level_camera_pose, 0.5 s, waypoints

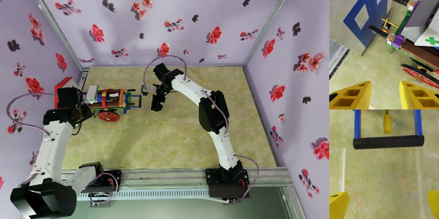R -69 748 490, -54 84 -4, -1 4 100, 93. L -388 659 362, -30 82 49, 85 -1 53, 33. Camera 847, 0 86 50, 100 0 0
R483687372446584496499504600093 L403665340470582549585499553033

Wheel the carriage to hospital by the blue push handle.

R487679373442581498497500600094
